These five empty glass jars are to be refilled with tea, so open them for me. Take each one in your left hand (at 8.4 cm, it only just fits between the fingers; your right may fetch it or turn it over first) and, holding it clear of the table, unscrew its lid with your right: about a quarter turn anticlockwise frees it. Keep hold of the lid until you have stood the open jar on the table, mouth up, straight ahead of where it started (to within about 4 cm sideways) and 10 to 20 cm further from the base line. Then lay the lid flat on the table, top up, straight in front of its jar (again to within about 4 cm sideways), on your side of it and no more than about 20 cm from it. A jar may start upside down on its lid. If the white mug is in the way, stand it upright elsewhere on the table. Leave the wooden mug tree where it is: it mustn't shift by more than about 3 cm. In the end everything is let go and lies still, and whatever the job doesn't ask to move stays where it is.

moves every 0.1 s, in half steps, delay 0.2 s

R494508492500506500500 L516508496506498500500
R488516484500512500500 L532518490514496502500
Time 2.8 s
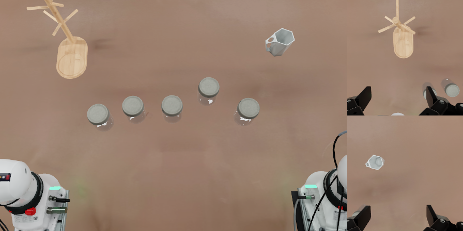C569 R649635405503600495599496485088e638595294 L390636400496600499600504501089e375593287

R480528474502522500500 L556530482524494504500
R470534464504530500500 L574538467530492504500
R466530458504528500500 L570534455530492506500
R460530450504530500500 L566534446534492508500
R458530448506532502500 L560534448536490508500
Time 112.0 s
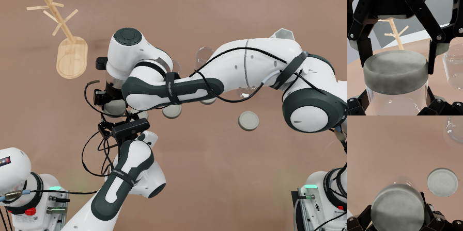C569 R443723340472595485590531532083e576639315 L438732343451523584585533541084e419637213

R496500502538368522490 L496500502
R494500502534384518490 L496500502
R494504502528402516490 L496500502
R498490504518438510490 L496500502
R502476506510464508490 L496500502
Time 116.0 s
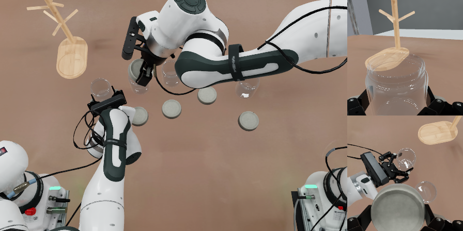C569 R469693359458591506515500599083e607611315 L422748372456526586590504544084e438663222

L506502512506500494490
L506502512506500496490e500530494
L504502510506502496490
L504502508
L504500506
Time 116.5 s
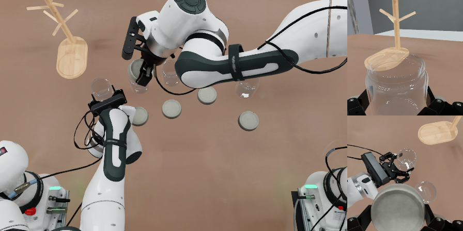C569 R469693359458591506515500599083e607611315 L422748373456526586589502545084e438664222

hold
L504500496
L502500492
L502500492
L502500492
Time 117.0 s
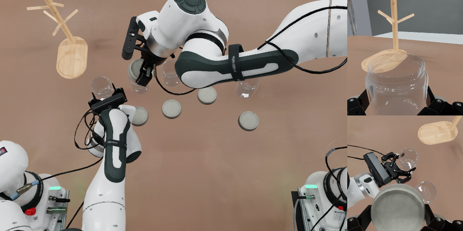C569 R469693359458591506515500599083e607611315 L422748375457524587590501544084e438669222

L500500492
L498500492
L496500494
L494500496
L494500496
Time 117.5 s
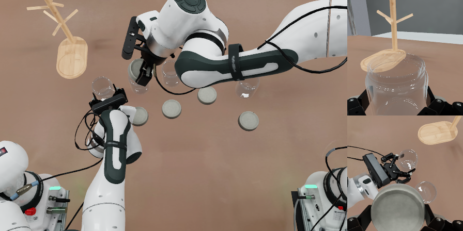C569 R469693360458590506515500599083e607611316 L423748374458524588590500543084e437669221

L492500496
L492500496
L494500496
L490500494498498500514
L488500492498498500505
L492498480498498500505
L494494466
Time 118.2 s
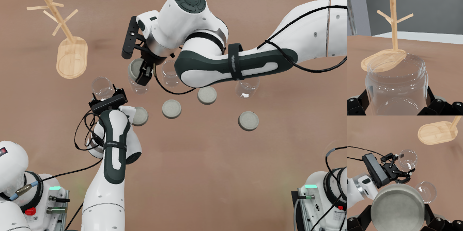C569 R469693360458590506515501599083e607611316 L422748374458524588590500543084e437668221

L510490452
L518486440
L528482434
L532478432
L526460444
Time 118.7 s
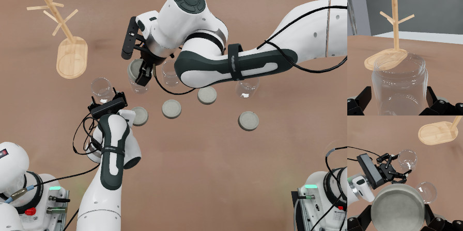C569 R469693359458590506515501599083e607611316 L424747369458524588590500543089e434665217

L520440458
L510418478
L502404488
L496404494
L492402496
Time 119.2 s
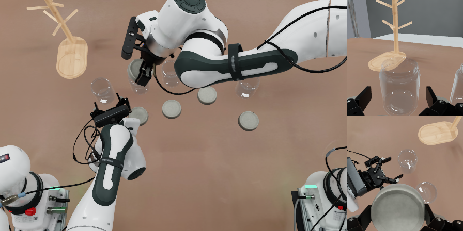C569 R469693359458590506515501599083e607611316 L429739360459523588591500542089e426656211

L490400498
L490398498496498502500
L480398500494496502500
L470400502492494500500
L462404504492494500500
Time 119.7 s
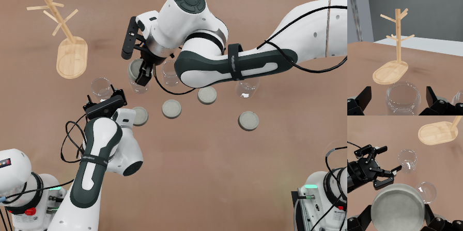C569 R469693360458590506515501599083e607611316 L427721360457525587590499544089e418646208

L450412506488492498500
L442418508488492496500
L438422508486490496500
L434424510486490496500
L434424510488490496500
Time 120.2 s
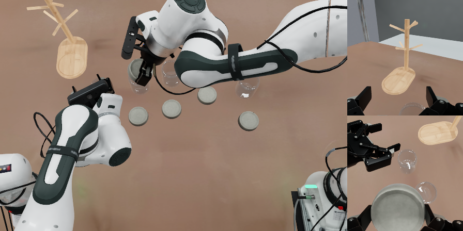C569 R469693360458590506515501599083e607611316 L418705361454532583587498549089e408635207

L436422512488490496500
L458440510492494498500
R492508494 L460436512494492498500
R484518488 L454430514494492498500
R476526484 L444418518492490498500
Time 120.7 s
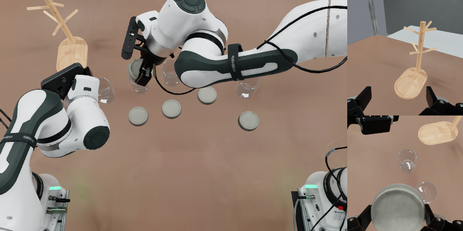C569 R469693359458590506515500599083e606611316 L405696362451543576584498555089e398627208

R478522488 L458426516496492500500
R466534486 L454422516496492500500
R456546482 L450414516496492500500e472484502
R446556476 L440404518496490500500e470484504
R436566468 L444402518498490498500
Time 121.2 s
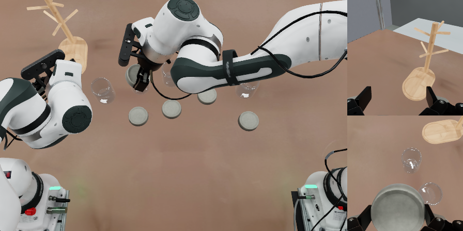C569 R466697356459591505513500599083e603613316 L395689363450552569580499559089e394624209

R432570466 L450404518498490500500
R430570467 L458404518500490502500
R444552478 L470412516504492504500
R444552480 L476416516506494506500
R442552480 L478420516506494506500
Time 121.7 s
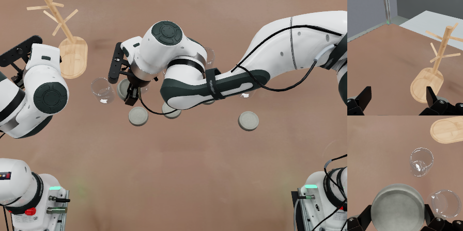C569 R457709349459591505513500599083e595619317 L386683364449560562577500563089e389621210

R436558476 L476420516506494508500
R444548478 L478422516506494508500
R442552476 L482426516508494508500
R440554476 L486430516510494508500
R434560474 L486434514510496510500e500498502
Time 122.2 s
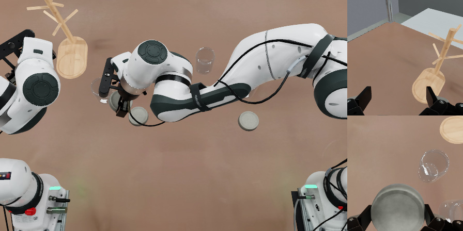C569 R448719343460591505513500599083e586627317 L383680364450562561577500564089e388620210

R444550480 L486434514510496510500e498498502
R440552478 L488436514510494508500
R438556478 L494446512508494504500
R434560476500504504490 L498462508508496504500
R444550482 L498480506
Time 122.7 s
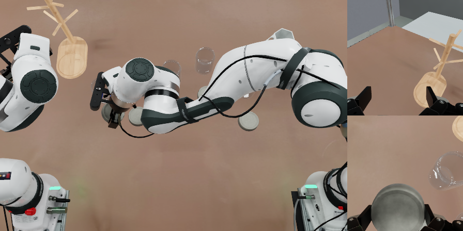C569 R440729337460591505512500599083e578636315 L382675365448559561576501564089e388620210

R442554480500504504490 L498496502
R440558480500506504490 L496504500
R436564478500506504490 L496506500
R448548484500506504490 L498506500
R462558492500506502490 L498506500e492494504
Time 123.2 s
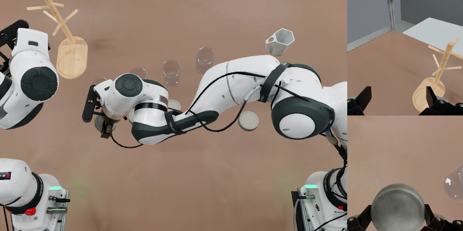C569 R431740331459591505512500599083e570647312 L382671366446557562576500566089e387619210

R474568504500506502490 L500506500e490492504
R484568512500506502490 L502508498
R488566514500506502490 L504510498
R488558512500506504490 L504510498
R488552510502506504490 L506508498
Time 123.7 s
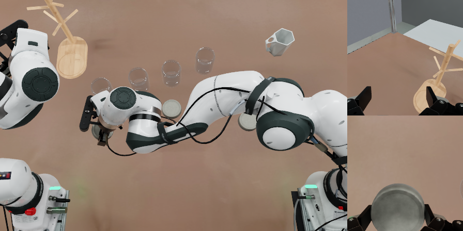C569 R426752328460591505512500599083e565658309 L381670366445556562575500566089e387619211

R488544508502504504490 L506506500
R488540506502504504490 L504504500
R492534506 L502500500
R494530506
R496526506
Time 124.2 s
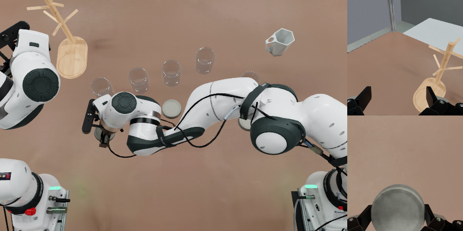C569 R425759329460591505513500599083e563664308 L382671366446557562576500566089e387619211

R498524506
R500524506500504504514
R500522506500504504506
R500520506498504502506
R502518504 Le494494504
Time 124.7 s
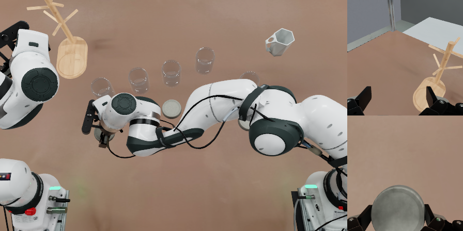C569 R425760329459591506513499599084e563665307 L382672366446557562576500566089e386618211

R496490504 Le492494504
R500476500
R502462498
R502450498
R504422498
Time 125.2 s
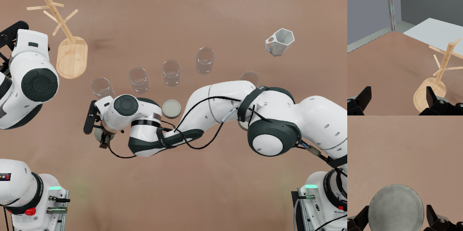C569 R425763330458591506514500599089e563667308 L381671366446557562576500566089e385618211

R506398496
R516378494
R530370490
R542374484498498494500
R552378482496498492500 Le490492506
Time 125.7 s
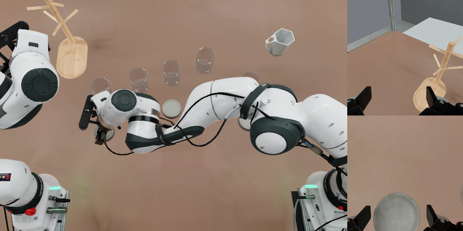C569 R422753331456589507515499599089e564663308 L381672366446557562575500566089e385618211

R558382480496498492500 Le488492506
R560384480496498492500
R570390483496498492500
R580394483496498490500
R588398483494498490500
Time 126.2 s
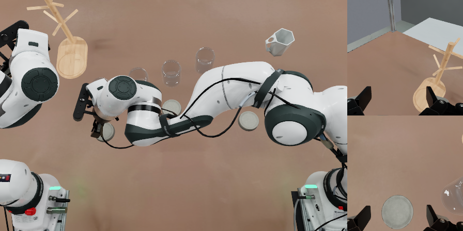C569 R424733333455589509515498599089e568648310 L382671366446557562576500566089e383617212

R602408487494498490500
R612416489494498490500
R622426491496496490500
R630438493496496492500
R632448493498494492500 Le490494504
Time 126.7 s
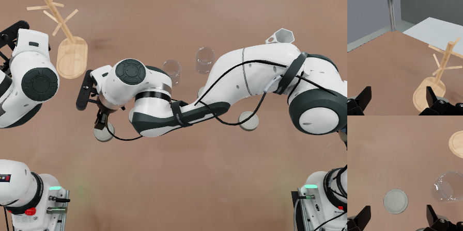C569 R433717335455589508517499599089e577634312 L382671366446557562576500566089e383617212

R626458491498494494500 Le488494504
R608470487500492494500
R596474485500494494500 L504504500
R586478483500494494500 L502504500
R576480483498494494500
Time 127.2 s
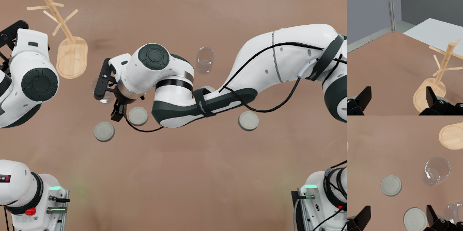C569 R448710338456590508517500599089e589621314 L381671366446557562575500566089e382616212

R570480483498494496500
R564482484500494496500
R558484484500494496500
R556486482500494496500 Le488494504
R554484482500494496500 Le488494504
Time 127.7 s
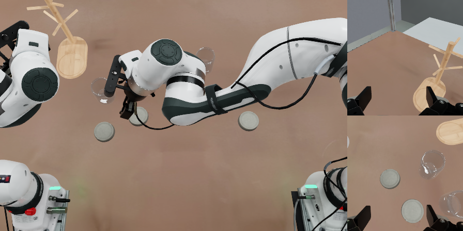C569 R455708339456590507517500599089e595616313 L382671366446557562575500566089e382616213

R554484482500494496500
R554484484500494494500
R548486482500494494500
R544490482500496494500
R540492480500496494500
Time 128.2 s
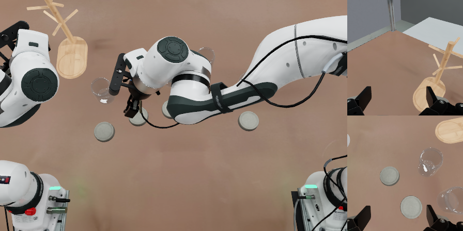C569 R459707340456590507516501599089e598614313 L382672366446557562576500565089e380615213

R538492478500496494500
R536492480500496496500
R536492480500496496500
R534492484502496496500
R528492488
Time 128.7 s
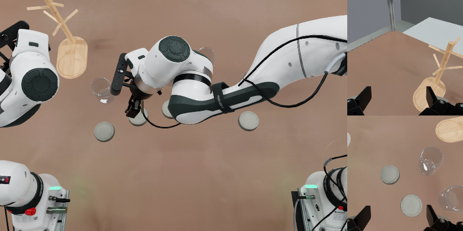C569 R460707339457590506516501599089e599613312 L382672366446557562576500565089e380615213

R518494492
R508498496
hold
R494502502
R492502502
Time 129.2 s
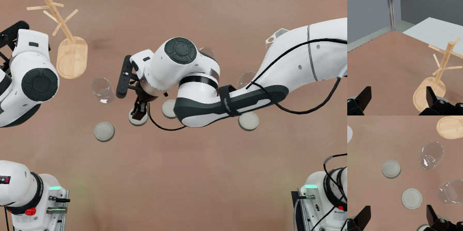C569 R465705337459591507514499599089e601609309 L382672366446557562576500566089e380615213

R490502502
R490502502
R490502502
R490502500
R490502500
R492502500
R492502502
R492500502
R494498500
R496498498
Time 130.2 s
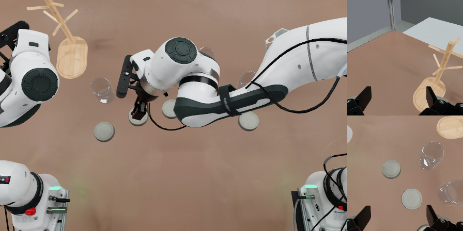C569 R464706338458591506515500599089e601610309 L382671366446557562576500566089e380615213

hold
hold
hold
hold
R504500502
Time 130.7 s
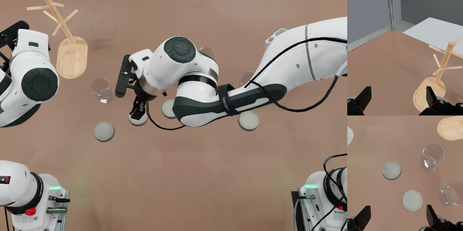C569 R463705337457590506514500599089e601610310 L382671366446557562575500566089e380615213

R504500502
R504500502
R504500502
R504500502
R504500502
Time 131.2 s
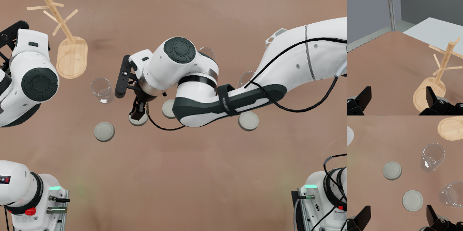C569 R463705337457590506514500599089e601610310 L381671366446557562575500566089e380615213

R504500502
R504500502
hold
hold
hold
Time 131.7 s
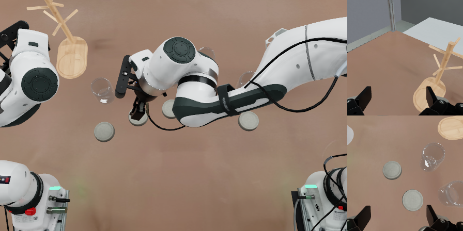C569 R464706337458590506514500599089e601610310 L381671366446557562575500566089e380615213

hold
hold
hold
hold
hold
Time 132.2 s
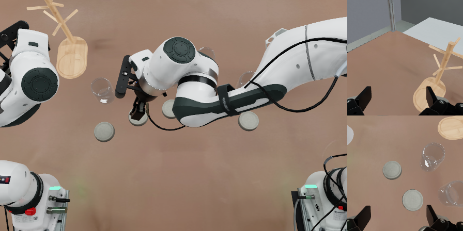C569 R464706337458591506514500599089e601610310 L381671366446557562575500566089e380615213

done
